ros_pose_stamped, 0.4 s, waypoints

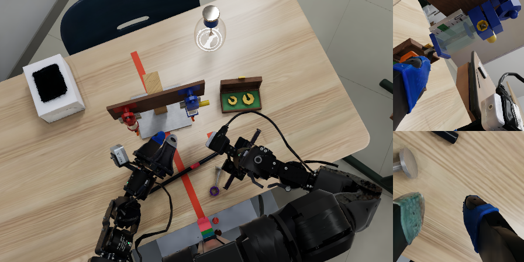R 199 -139 85, 28 8 -96, 59 -80 11, 24. L 288 3 217, 62 -78 8, -44 -26 86, 69. Camera 76 21 1105, 21 -9 -97, -39 -92 0
right_pose: {position: {x: 0.1988, y: -0.1386, z: 0.0849}, orientation: {x: 0.937, y: 0.317, z: 0.147, w: 0.007}}
right_gripper: {position: 0.0243}
left_pose: {position: {x: 0.2879, y: 0.0029, z: 0.2169}, orientation: {x: 0.678, y: 0.048, z: 0.413, w: 0.606}}
left_gripper: {position: 0.0694}

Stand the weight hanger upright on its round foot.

right_pose: {position: {x: 0.1752, y: -0.1107, z: 0.0745}, orientation: {x: 0.878, y: 0.452, z: 0.155, w: 0.009}}
left_pose: {position: {x: 0.2879, y: 0.0030, z: 0.2168}, orientation: {x: 0.678, y: 0.048, z: 0.413, w: 0.606}}
left_gripper: {position: 0.0703}
